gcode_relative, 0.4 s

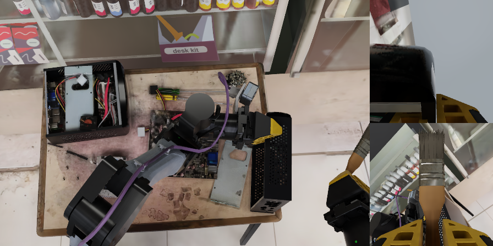R 203 -264 374, 90 -1 -43, -27 -78 -56, 13. L 346 -190 178, -4 -100 -1, 2 -2 100, 2. Camera 55 -9 1053, 33 1 -95, 4 -100 0

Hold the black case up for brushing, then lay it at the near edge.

T1 G91 G1 X0.0 Y0.0 Z0.0 A0.0 B0.0 C0.0 S0.0
T2 G91 G1 X1.9 Y-1.1 Z25.2 A-0.2 B-0.3 C0.5 S0.0
